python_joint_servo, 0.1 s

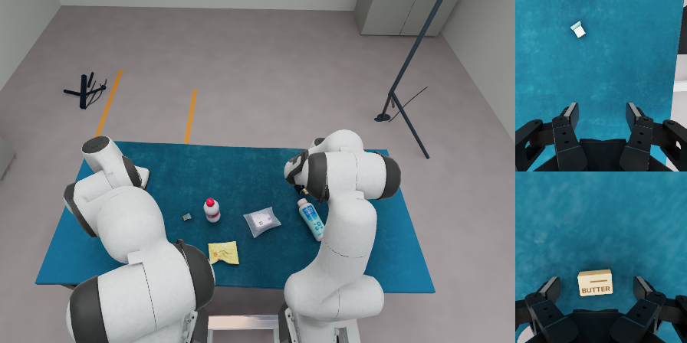R joints -2 26 -3 -132 3 158 -75, 515 -301 20, -1 0 -100, 38 -92 0, 85. L joints 47 -34 -28 -158 -18 125 83, 329 370 241, -1 0 -100, -100 5 1, 55. Camera -146 -26 1154, 56 -3 -83, -2 -100 3
right.servo_j([-0.042, 0.450, -0.048, -2.310, 0.055, 2.752, -1.314])
right.gripper.move(0.085)
left.servo_j([0.825, -0.596, -0.489, -2.757, -0.322, 2.188, 1.442])
left.gripper.move(0.055)

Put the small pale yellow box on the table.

right.servo_j([-0.042, 0.442, -0.048, -2.315, 0.054, 2.751, -1.313])
right.gripper.move(0.045)
